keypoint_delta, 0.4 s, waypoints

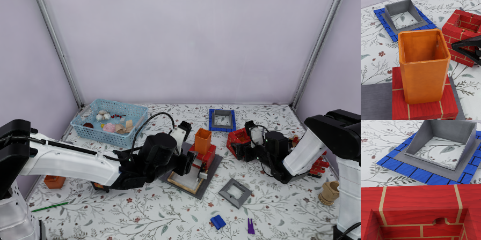R 249 632 610, -39 35 85, 91 0 41, 82. L 17 515 463, 56 39 73, 80 0 -60, 63. Camera 678, 0 64 77, 100 1 0

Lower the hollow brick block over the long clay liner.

R501476498512510500487510491 L500500500503500497496500503
